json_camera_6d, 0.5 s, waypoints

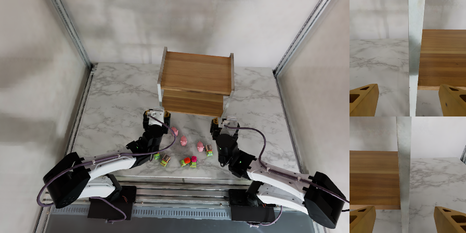R 214 20 881, 12 -75 65, 99 10 -6, 57. L -71 -18 889, 9 -76 64, 100 10 -2, 57. Camera 978, 2 -48 -88
{"right": {"position": [0.214, 0.020, 0.881], "rotation": [0.020, -0.650, -0.760, 0.993, 0.105, -0.063], "gripper": 0.057}, "left": {"position": [-0.071, -0.018, 0.889], "rotation": [0.046, -0.643, -0.765, 0.995, 0.097, -0.022], "gripper": 0.057}}

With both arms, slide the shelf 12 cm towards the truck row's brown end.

{"right": {"position": [0.215, -0.023, 0.889], "rotation": [0.053, -0.617, -0.785, 0.993, 0.116, -0.024], "gripper": 0.040}, "left": {"position": [-0.058, -0.059, 0.899], "rotation": [0.026, -0.618, -0.786, 0.993, 0.108, -0.052], "gripper": 0.040}}
